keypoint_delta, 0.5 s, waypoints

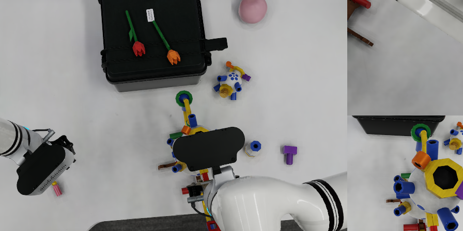R 65 783 90, -5 97 25, 98 0 20, 25. L -221 891 149, 26 97 -2, -68 17 -71, 15. Camera 977, 0 96 27, 100 0 0

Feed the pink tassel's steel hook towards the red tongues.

R500499500494501500503501502 L450498530448501495455512472
